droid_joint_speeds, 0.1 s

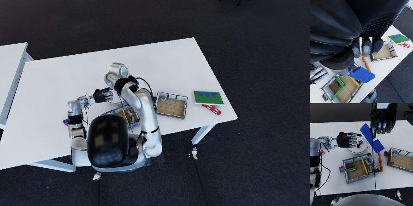R joints -137 -18 125 30 56 71 80, 274 -29 234, -52 32 -79, -62 49 61, 7, tips -9 -87 129, -10 -106 128, 0 -81 80, 14 -82 76, 29 -85 72. L joints -35 27 6 3 -67 72 -25, 310 34 216, -23 -83 51, 64 -52 -57, 29, tips -7 72 134, -10 114 132, 0 80 80, 14 84 74, 31 84 74. Camera -142 -125 831, 50 -6 -87, -14 -99 0

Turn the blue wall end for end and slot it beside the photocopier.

[-0.20, -0.33, -0.04, -0.28, -0.15, -0.47, -0.16, 1.00, 0.000, 0.000, 0.000, 0.000, 0.000, 0.000, 0.000, 0.000, 0.000, 0.000, 0.000, 0.000, 0.000, 0.000, 0.000, 0.00, 0.00, 0.00, 0.00, 0.00, 0.00, 0.00, 0.61, 0.000, 0.000, 0.000, 0.000, 0.000, 0.000, 0.000, 0.000, 0.000, 0.000, 0.000, 0.000, 0.000, 0.000, 0.000]
